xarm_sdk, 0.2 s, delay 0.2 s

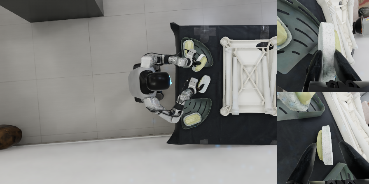R 362 -38 91, 68 40 -62, 74 -42 53, 52. L 361 116 126, 78 -3 -62, 55 -43 71, 21. Camera -5 -26 1987, -4 -2 -100, 99 -9 -4
right.set_servo_cartesian([362.0, -38.5, 91.3, 139.2, -35.1, 86.9])
right.set_gripper_position(566)
left.set_servo_cartesian([360.9, 116.4, 125.7, 131.3, -18.9, 72.2])
left.set_gripper_position(230)

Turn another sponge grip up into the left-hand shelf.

right.set_servo_cartesian([361.9, -38.5, 91.1, 139.2, -35.2, 86.9])
right.set_gripper_position(557)
left.set_servo_cartesian([316.5, 45.6, 114.5, 122.3, -16.8, 45.3])
left.set_gripper_position(0)
